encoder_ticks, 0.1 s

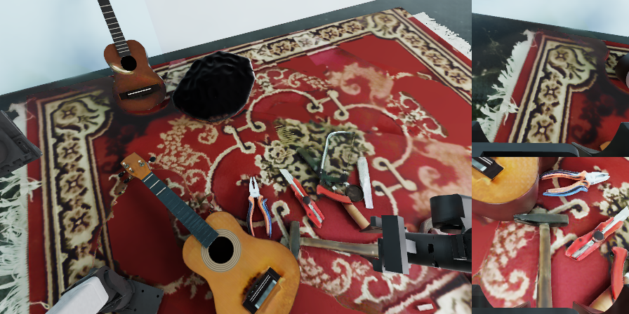R joints 2 86 57 -58 -38 -96, 261 -230 85, 2 62 -79, 98 12 13, 52. L joints 47 67 65 -39 -2 -2, 212 549 224, 48 58 -66, 77 -64 0, 51. Camera 124 53 654, 44 12 -89, 27 -96 0
2074,3024,2698,1393,1618,958,52,2588,2811,2792,1600,2022,2027,51

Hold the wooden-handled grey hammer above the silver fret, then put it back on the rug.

2106,3030,2646,1485,1618,1025,52,2588,2811,2792,1600,2022,2026,52
